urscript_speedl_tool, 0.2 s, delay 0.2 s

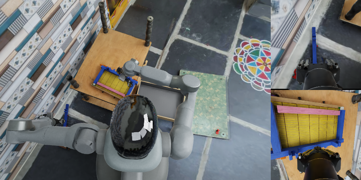R -104 1119 566, -31 89 32, -82 -42 39, 0. L -621 1440 262, 0 97 25, 100 -1 2, 42. Camera 1533, 2 93 36, 100 -2 0

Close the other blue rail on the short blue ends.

speedl(in_tool([-0.002, 0.001, 0.001, 0.00, 0.00, 0.00]), a=5) # right
rq_move(255) # right
speedl(in_tool([0.000, -0.003, 0.000, 0.00, 0.00, 0.00]), a=5) # left
rq_move(143) # left
